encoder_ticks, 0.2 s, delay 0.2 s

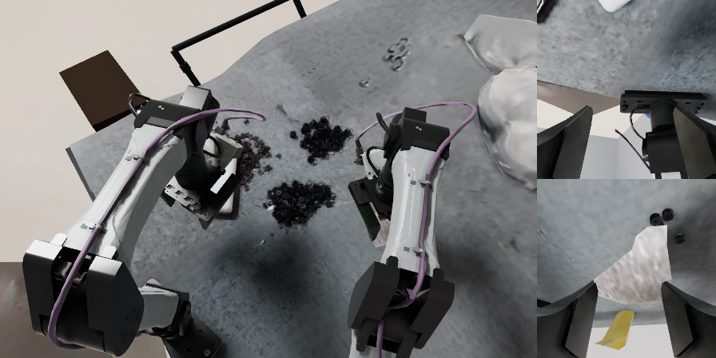R joints 22 139 134 -90 3 -32, 396 -48 97, -7 -9 -99, 81 -58 0, 65. L joints 24 81 67 -77 0 20, 173 270 142, -2 -1 -100, 7 -100 1, 82. Camera 69 -4 814, 34 26 -90, 62 -79 0
2299,3632,3577,1018,2084,1682,65,2324,2971,2814,1170,2051,2275,82

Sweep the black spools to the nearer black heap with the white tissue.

2218,3605,3566,1047,2083,1509,59,2324,2971,2814,1170,2051,2275,82
